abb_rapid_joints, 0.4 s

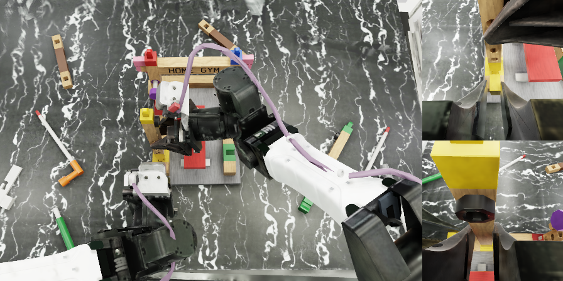R joints 37 106 64 16 -53 -22, 298 76 152, -5 96 -26, 100 5 0, 20. L joints -69 87 34 11 -67 -40, 241 73 103, 96 6 -26, 6 -100 0, 13. Camera 61 -27 803, 34 0 -94, 4 -100 2
T_ROB_R: MoveAbsJ [37.3,106.4,63.9,15.9,-53.5,-22.1], vmax, fine, tool0;
T_ROB_R: g_MoveTo 20.0;
T_ROB_L: MoveAbsJ [-69.5,86.9,33.6,11.3,-67.4,-40.2], vmax, fine, tool0;
T_ROB_L: g_MoveTo 12.6;

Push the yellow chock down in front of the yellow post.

T_ROB_R: MoveAbsJ [36.9,107.8,63.6,16.9,-54.4,-22.3], vmax, fine, tool0;
T_ROB_R: g_MoveTo 7.4;
T_ROB_L: g_MoveTo 0.0;
